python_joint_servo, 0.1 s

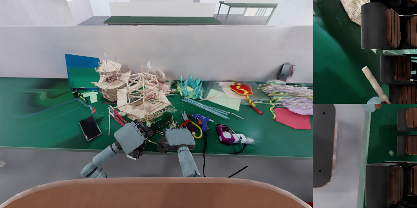R joints 100 -109 23 80 -66 -70 -107, 353 -53 28, -21 18 -96, -90 34 26, 24, tips -73 -78 104, -74 -110 111, -52 -122 109, -14 -82 62, 5 -92 53. L joints -83 -98 -82 74 -119 -63 -24, 400 42 39, 50 -16 -85, 68 -53 50, 4, tips -72 86 96, -67 102 100, -40 97 88, -12 82 61, 8 91 52. Torso joints 24. Base. Camera 57 -2 601, 72 -1 -70, -1 -100 0
right.servo_j([1.738, -1.910, 0.395, 1.400, -1.144, -1.223, -1.860])
right.gripper.move(0.024)
right.move_thumb(-0.073, -0.078, 0.104)
right.move_index(-0.074, -0.110, 0.111)
right.move_middle(-0.052, -0.122, 0.109)
right.move_ring(-0.014, -0.082, 0.062)
right.move_little(0.005, -0.092, 0.053)
left.servo_j([-1.444, -1.716, -1.434, 1.295, -2.072, -1.107, -0.420])
left.gripper.move(0.004)
left.move_thumb(-0.072, 0.086, 0.096)
left.move_index(-0.067, 0.102, 0.100)
left.move_middle(-0.040, 0.097, 0.088)
left.move_ring(-0.012, 0.082, 0.061)
left.move_little(0.008, 0.091, 0.052)
torso.move(0.024)
base.move(0.000, 0.000, 0.000)

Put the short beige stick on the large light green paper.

right.servo_j([1.741, -1.908, 0.391, 1.401, -1.142, -1.227, -1.860])
right.move_thumb(-0.073, -0.077, 0.104)
left.servo_j([-1.447, -1.732, -1.428, 1.277, -2.068, -1.104, -0.402])
left.gripper.move(0.000)
left.move_index(-0.067, 0.102, 0.101)
left.move_little(0.008, 0.091, 0.053)
